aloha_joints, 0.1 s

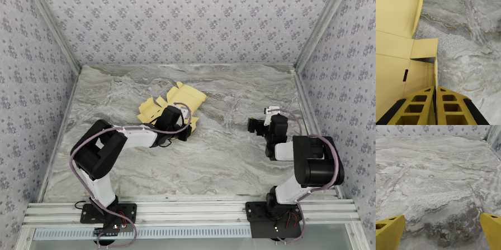R joints -2 89 20 39 1 0, 371 -325 54, 87 -6 -49, -6 -100 2, 93. L joints -40 103 50 8 8 -20, 333 8 45, 46 -55 -70, -47 -82 33, 1. Camera -186 15 942, 52 -1 -86, -1 -100 0
[-0.704, 1.794, 0.878, 0.137, 0.144, -0.341, 0.01, -0.041, 1.555, 0.356, 0.686, 0.018, -0.007, 1.00]

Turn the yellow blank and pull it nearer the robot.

[-0.859, 1.821, 0.916, 0.186, -0.170, -0.601, 0.00, -0.041, 1.555, 0.356, 0.686, 0.018, -0.007, 1.00]
